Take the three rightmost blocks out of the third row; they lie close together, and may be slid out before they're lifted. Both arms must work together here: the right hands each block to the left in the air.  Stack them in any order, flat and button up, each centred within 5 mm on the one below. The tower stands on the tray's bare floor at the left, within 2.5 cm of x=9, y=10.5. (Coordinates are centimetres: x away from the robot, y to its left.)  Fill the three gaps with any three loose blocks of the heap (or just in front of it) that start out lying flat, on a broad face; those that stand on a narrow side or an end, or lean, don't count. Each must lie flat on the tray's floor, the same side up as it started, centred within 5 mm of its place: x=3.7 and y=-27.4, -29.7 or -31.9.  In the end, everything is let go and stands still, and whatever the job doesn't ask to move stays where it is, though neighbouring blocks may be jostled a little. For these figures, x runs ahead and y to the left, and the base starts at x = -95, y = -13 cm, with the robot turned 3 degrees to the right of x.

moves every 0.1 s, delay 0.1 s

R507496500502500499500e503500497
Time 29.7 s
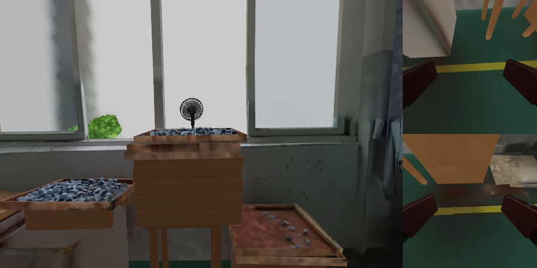C506 R613700387505566575600498495092e612663253 L398713379501568573600504495092e389666246 E500506

R526485498506501495500e512500488
R549468495512501489500e523499477
R567449490517500483500e533497467
R580428482520500477500e541493458
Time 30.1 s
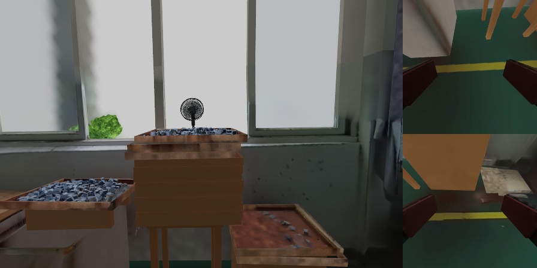C506 R628689386513555583599486494092e618662246 L398713379501568573600504495092e389666246 E500506

R579407475523498472500e547487453
R565390468525496467500e551480450
R546373459526495463500e554472448
R518366454526492461500e553465450
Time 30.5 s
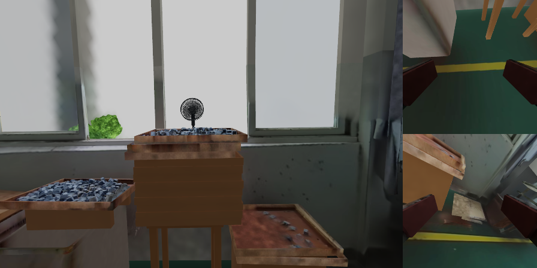C506 R657646373525514596583446486092e637656227 L398713379501568573600504495092e389666246 E500506

R490369450526490461500e551459455
R465379447525488464500e547456461
R446395447523487466500e542455468
R438416449520487471500e535458476
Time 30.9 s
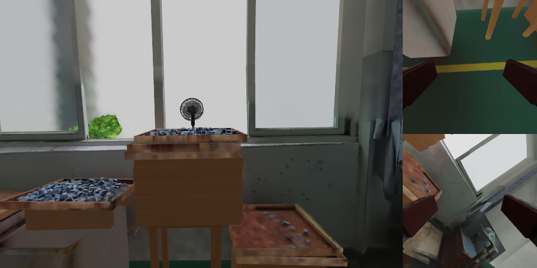C506 R649592352506468595545416469092e656640209 L398713379501568573600504495092e389666246 E500506

R439437453516488475500e528463482
R451459463512490482500e522470488
R470478478507493490500e515479494
R488491490502496499500e508489497
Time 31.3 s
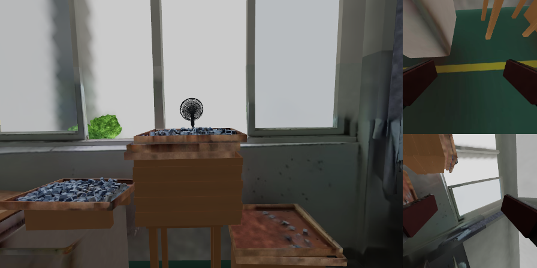C506 R627567336478451585522413456092e666628202 L398713379501568573600504495092e389666246 E500506

R497499497
hold
hold
hold
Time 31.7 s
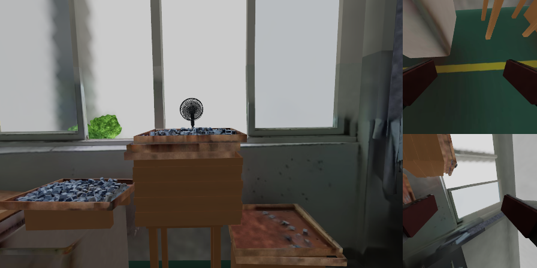C506 R625566335476451584521413455092e668625201 L398713379501568573600504495092e389666246 E500506

R500498500501500499500e503497500
R504495501502501495500e507492502
R509490503505502490500e512486504
R512485505508504484500e518479507
R513480506510505480500e522472509
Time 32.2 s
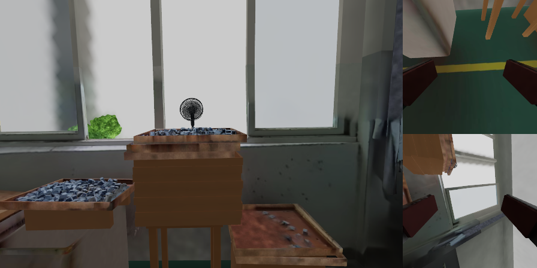C506 R628563336473449582511414450092e672621202 L398713379501568573600504495092e389666246 E500506

R514474507513505475500e526464512
R513469507515505471500e528456515
R509465507517505467500e528449517
R504462507519504463500e527442521
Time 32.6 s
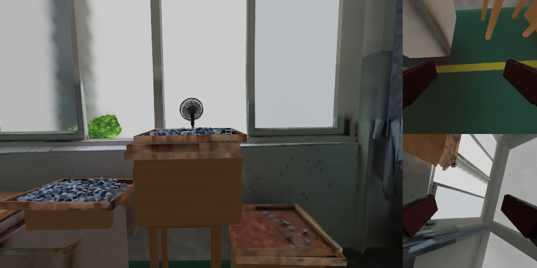C506 R634551338459448575474428435092e682604208 L398713379501568573600504495092e389666246 E500506

R498460506521502460500e524435524
R493461507522501459500e519430527
R486461506523499456500e514424531
R481463505524496454500e507420533
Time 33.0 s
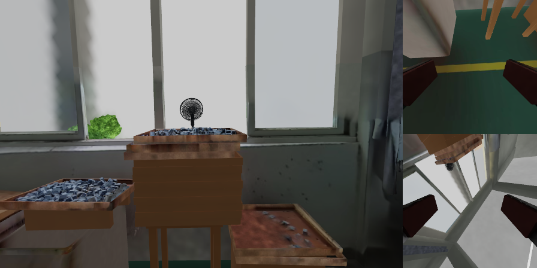C506 R633534341432461562441479422092e691577218 L398713379501568573600504495092e389666246 E500506

R476470507523493453500e499417537
R473466504524491453500e490415537
R469471504524489453500e480417538
R468476504522487454500e470419539
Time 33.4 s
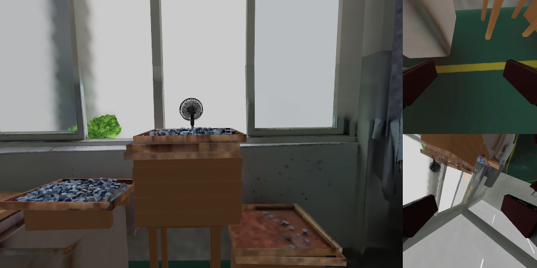C506 R624521343412500547458546422091e690543233 L398713379501568573600504495092e389666246 E500506

R467477502520485455500e461422539
R467479501517483457500e452427539
R467481500515482459500e444432538
R466482498513481461500e438439536
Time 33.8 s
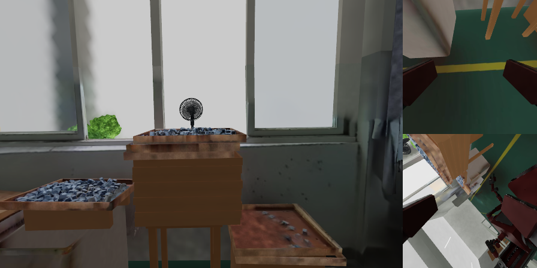C506 R611511344419548533518575437091e674511249 L398713379501568573600504495092e389666246 E500506

R465483495510480463500e433447534
R466484493507481466500e431456530
R464487490504481468500e427462527
R464488487502482471500e428470522
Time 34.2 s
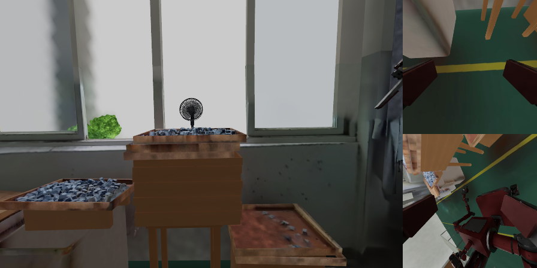C506 R598504342447582521571557459091e647490263 L398713379501568573600504495092e389666246 E500506

R464491484500483474500e430478518
R466493482499484477500e434484514
R468495482498486480500e439490511
R471497481497488482500e443494509
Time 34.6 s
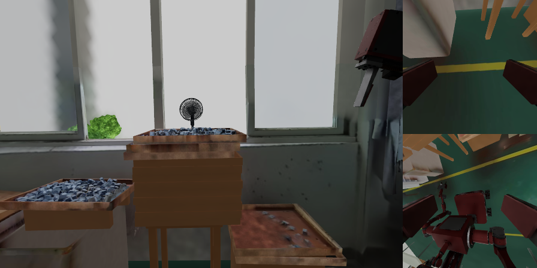C506 R584500336476597511594526479091e619481271 L398713379501568573600504495092e389666246 E500506

R474499482496489485500e450497507
R478500484496491488500e458500506
R482500487496493491500e466501504
R487500490497495494500e475502503
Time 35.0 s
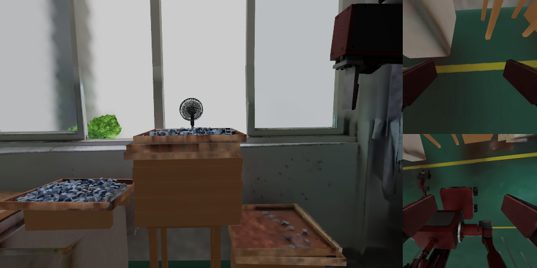C506 R574499329495600503600505493091e600479275 L398713379501568573600504495092e389666246 E500506

R493501494498498496500e487501501
R497501498e495501501
hold
hold
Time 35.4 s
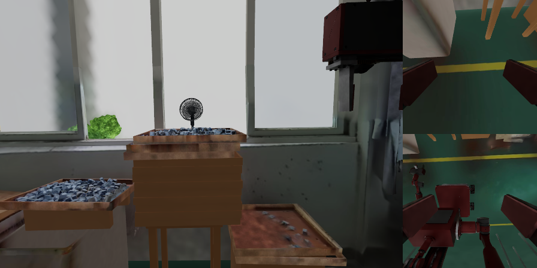C506 R571499327500600501600500496091e594480276 L398713379501568573600504495092e389666246 E500506

hold
hold
R500495500
R500489500
R499487500
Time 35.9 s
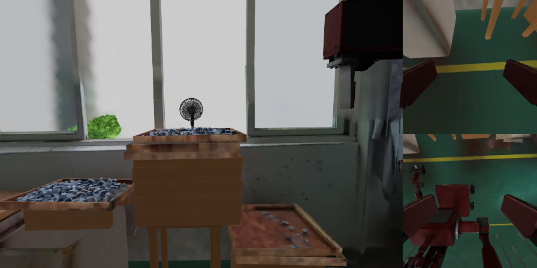C506 R572497327500600501600500497091e591480276 L398713379501568573600504495092e389665246 E500506

R497488500
R499486500
R500486500
R500486500
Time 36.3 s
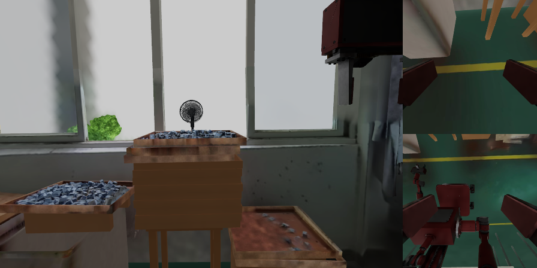C506 R571499330500600500600500497091e584484281 L398718381500568573600504496092e390668248 E500506

R500485500 L500503500
R500485500 L500504500
R500485500 L500504500
R500486500 L500505500
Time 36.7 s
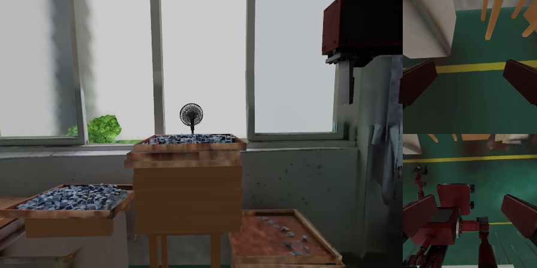C506 R575494332500600500600500498091e588479283 L402719382500568573600504496092e395663249 E500506

R500486500 L500505499
R500485500 L501506499
R500485500 L501505500
R500486500 L500505500
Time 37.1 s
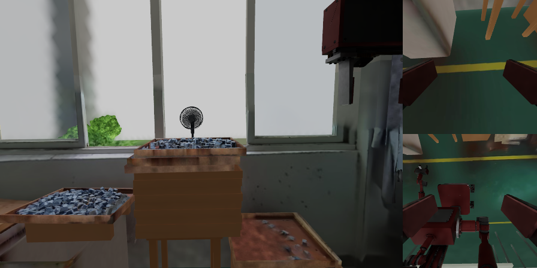C505 R572489331500600500600500497091e585475282 L399720382500568573600504496092e394659250 E500506

R500486500 L500506499
R500485500 L500506499
R500485500 L501505500
R500486500 L500505500
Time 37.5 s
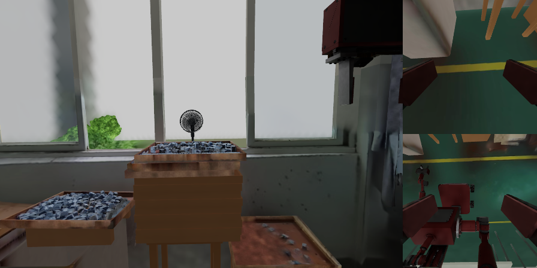C505 R567495327500600500600500497091e580481279 L394732378500568573600504496092e390665247 E500506

R500486500 L500505500
R500485500 L501506499
R500485500 L501505500
R500485500 L501505500
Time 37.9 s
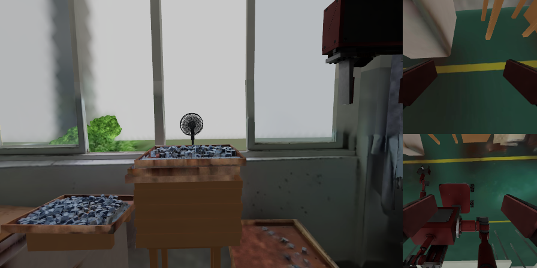C506 R571497328500600500600500498091e583483279 L397739377500568573600504497092e396667247 E500506

R500486500 L500505499
R500486500 L501505499
R500486500 L501506499
R500491500 L501505500
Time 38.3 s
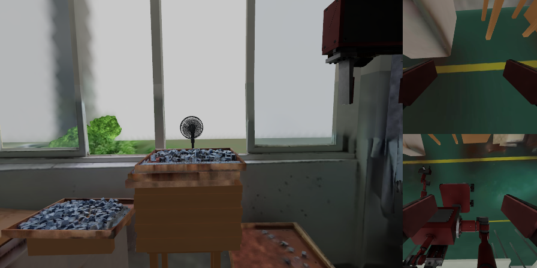C506 R571497329500600500600500496091e582483280 L398745381501568573600504495092e397667252 E500506

R500497500 L501506500
L501507499
L500505499
L500504500
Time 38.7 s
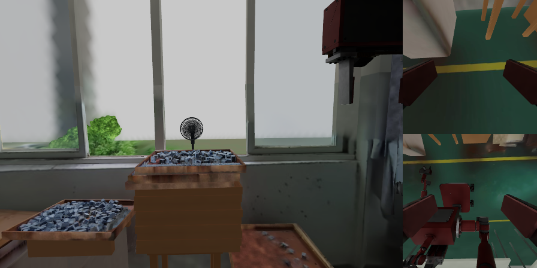C506 R572497329500600500600500497091e584483281 L399747380500568573600504496092e401667252 E500506

L500503500
hold
hold
hold
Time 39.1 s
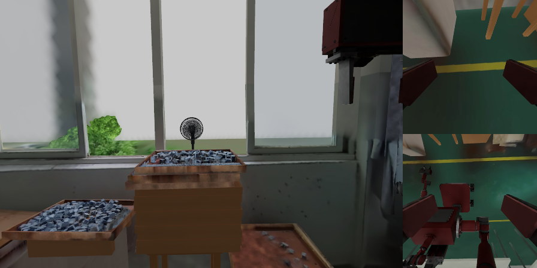C506 R573497329500600500600500497091e584483281 L399748380500568573600504496092e400667253 E500506

L492488508503500500500e494499501
L471453530513501502500e477498502
L447405554525504504500e456495504
L438357564535507506500e438490507
L461404538523504503500e459492505
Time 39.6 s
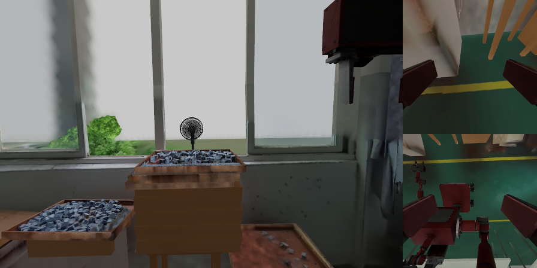C506 R573497329500600500600500497091e584483281 L385719396502546589600507494092e389665254 E500506

L470382529526508506500e453487505
L475309527541515508500e429476507
L484367514528511508500e451481507
L503369493526513505500e450476506
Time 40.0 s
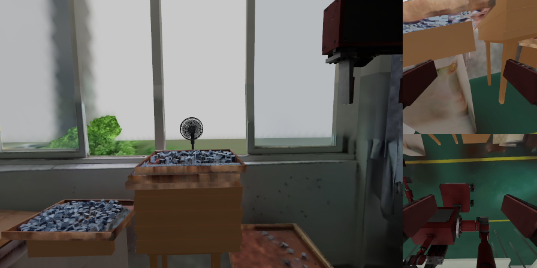C506 R572497329500600500600500497091e584483281 L373658410514502599597520486092e365658257 E500506

L524315471538522508500e433462507
L518377476525515506500e456473507
L527400463521515506500e464472505
L542378440527521508500e455463505
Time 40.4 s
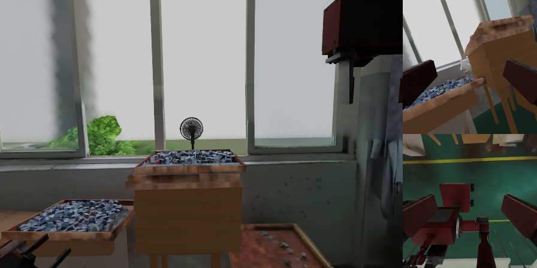C506 R573497329500600500600500497091e584483281 L381602400538465586590534474092e346647260 E500506

L541397438524520507500e461464505
L526444459514512504500e477477503
L509480485505504502500e491491501
L502497498
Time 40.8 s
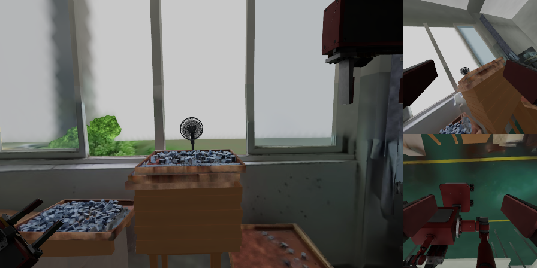C506 R573497329500600500600500497091e584483281 L394566379558447562581549466092e333636262 E500506

hold
hold
hold
L498500500e498498499
L495499500500499503500e494494498
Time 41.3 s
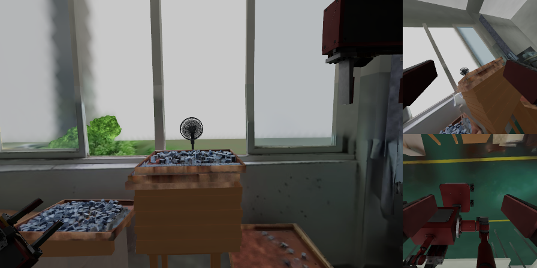C506 R573497329500600500600500497091e584483281 L394566379558447562580549466092e332635262 E500506

L492498500501498507500e489488497
L488497500503497510500e483481496
L484495500504496513500e478474494
L482493499504495516500e475467493
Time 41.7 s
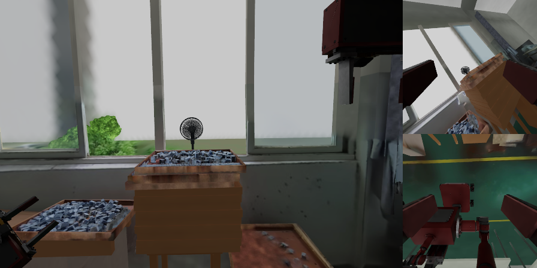C506 R573497329500600500600500497091e584483281 L390565379562452562575559470092e327629261 E500506

L482489498504495518500e474462493
L482486498505496521500e472454494
L484481498506497524500e473447496
L487477498507497526500e474440497
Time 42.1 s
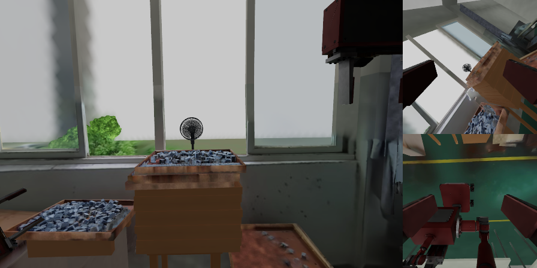C506 R573497329500600500600500497091e584483281 L382560379569466563557580481092e316611259 E500506

L492472497508498528500e478435499
L499469497508499530500e482430502
L506465498509500531500e487425504
L514463498509502532500e494421508
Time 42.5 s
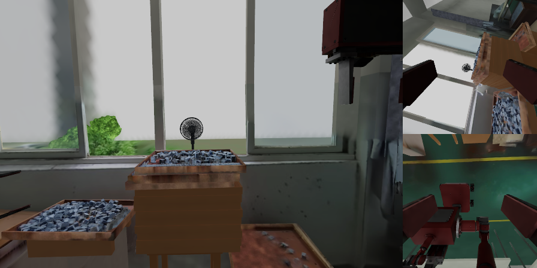C506 R573497329500600500600500497091e584483281 L379548378577488562520598494092e308584259 E500506

L523464497508504532500e502422512
L533464497509506533500e509419516
L544468497508508533500e517420520
L551466495509509532500e525422521
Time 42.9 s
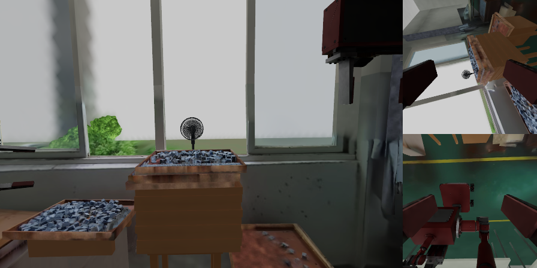C506 R573497329500600500600500497091e584483281 L390532376580517557473596509092e310551265 E500506

L560472495508510532500e533426525
L565478493508511530500e540433527
L573485490507513530500e547436529
L577492488506514529500e553442530
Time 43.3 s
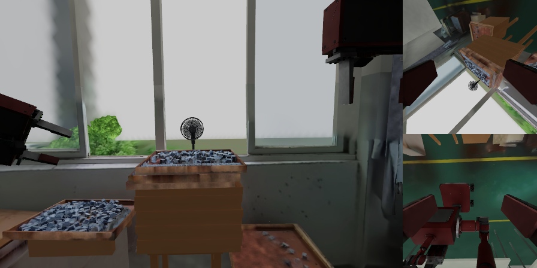C506 R573497329500600500600500497091e584483281 L415521373574546549437572528092e325521274 E500506

L579498485506515528500e557450531
L579505481505516526500e560457530
L578511479504516524500e562464528
L575515476504516522500e562472527
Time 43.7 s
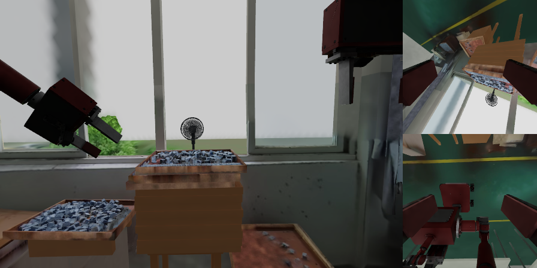C506 R573497329500600500600500497091e584483281 L448520365561569539423540550092e349500286 E500506

L572519473503516520500e561478524
L567523472502515518500e560484522
L560524471502514516500e557489519
L553524471501514515500e553493516
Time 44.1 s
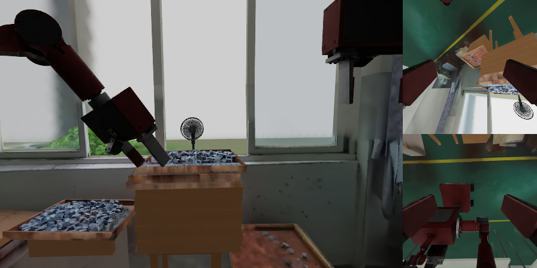C506 R573497329500600500600500497091e584483281 L476528352548582531429516568092e374492295 E500506

L547524472500513513500e549497514
L540522474500510510500e542499511
L532519477500509508500e534501508
L524516481500508507500e528502507
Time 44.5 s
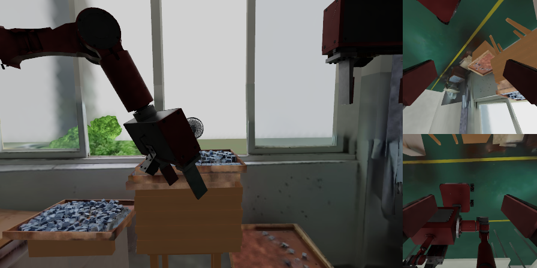C506 R573497329500600500600500497091e584483281 L494537341538589524440504580092e393490300 E500506

L517512487500505505500e520502505
L510506493500503503500e512501502
L504502497e505500501
hold
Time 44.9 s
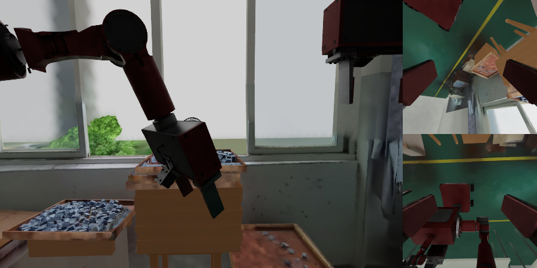C506 R573497329500600500600500497091e584483281 L500541336534591522445500584092e401491301 E500506

hold
hold
hold
E430620
E430620
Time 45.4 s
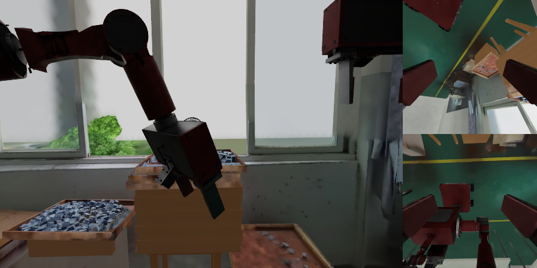C506 R573497329500600500600500497091e584483281 L501541336534591522445500584092e401491301 E498509

E474575
E498520
hold
hold
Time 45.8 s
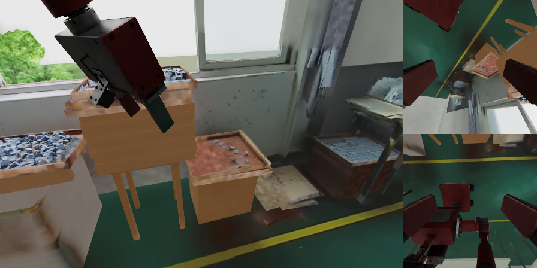C529 R548487341500600500597500522091e570473297 L476531329527591530426500567092e388481271 E486530

B505501500
B510502500
B514503500
B518504500
B518504500
B519505500
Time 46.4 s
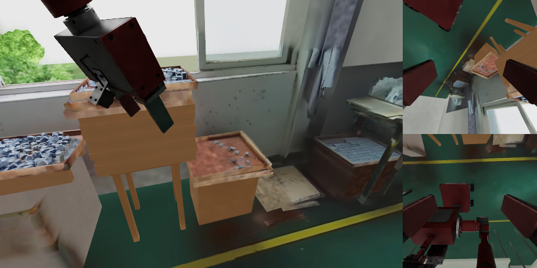C529 R546492338500600500598500521091e569478294 L475536327527591530427500568092e387485270 E486530

B519505500
B519505500
B519505500
B519505500
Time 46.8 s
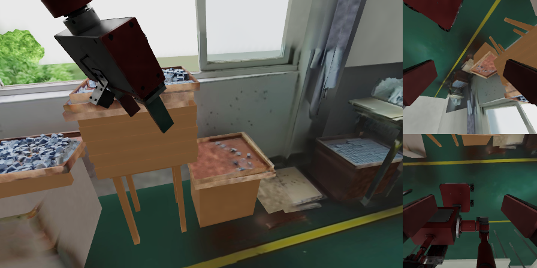C530 R549492337500600500598500522091e572478292 L478536325527591530427500568092e389486268 E486530

B519505500
B519505500
B519504500
B518504501
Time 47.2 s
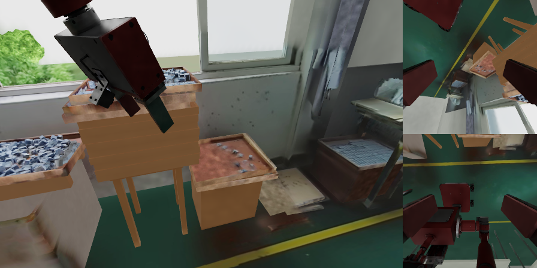C529 R547490340500600500598500522091e570476296 L476535329527591530427500568092e388484272 E486530

B518504500
B518505500
B519505500
B519505500
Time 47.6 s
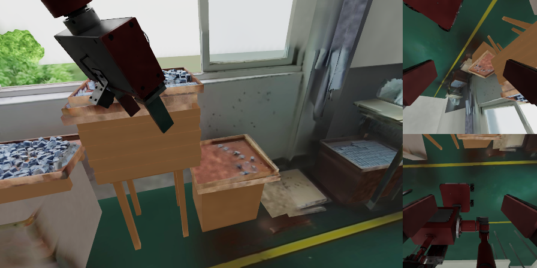C529 R547493340500600500598500522091e569479295 L475537328527591530427500568092e387486271 E486530

B519505500
B519505500
B519505501
B519505501
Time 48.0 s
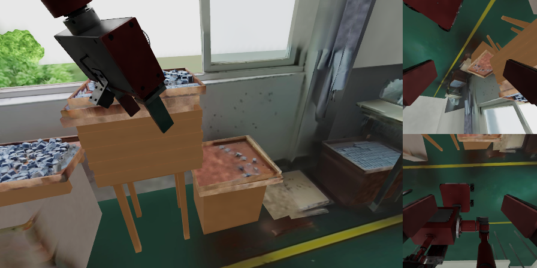C530 R545492340500600500597500523091e568478296 L474536328527591530426500567092e387486270 E486530

B519505500
B519504500
B519504500
B519504500
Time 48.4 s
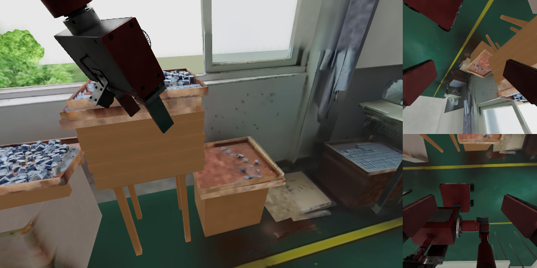C529 R546491340500600500597500522091e569477296 L475535328527591530426500567092e387485270 E486530

B519505500
B519505500
B519505501
B519505501
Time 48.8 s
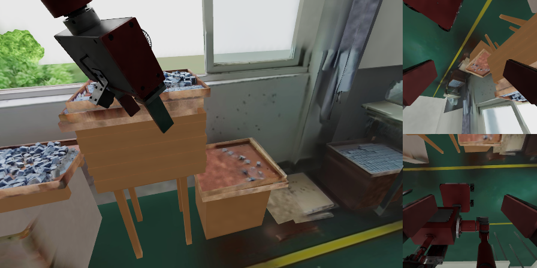C530 R550493338500600500597500522091e572478294 L478537327527591530426500567092e391486269 E486530

B518505500
B518505500
B518505500
B519505500
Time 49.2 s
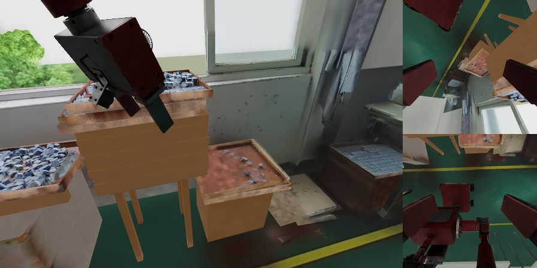C529 R548491340500600500597500523091e571477296 L477535328527591530426500567092e389484270 E486530

B519505501
B519505501
B519504500
B519504500
